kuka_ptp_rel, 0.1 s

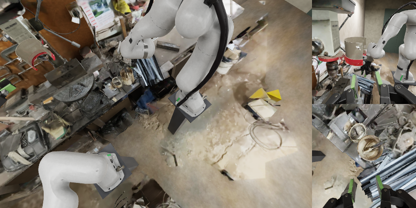R joints 2 0 22 -157 49 169 -73, 419 -201 284, 20 24 -95, 76 -65 0, 45. L joints -45 -82 61 -148 -21 116 71, 347 331 706, 18 -98 -7, -97 -19 17, 39. Camera -186 79 1179, 27 -22 -94, -64 -77 0

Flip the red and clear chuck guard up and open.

R: GRIP(45.0)
L: PTP_REL {A1 0.09, A2 -0.08, A3 0.20, A4 0.19, A5 0.20, A6 -0.19, A7 -0.05}
L: GRIP(45.3)
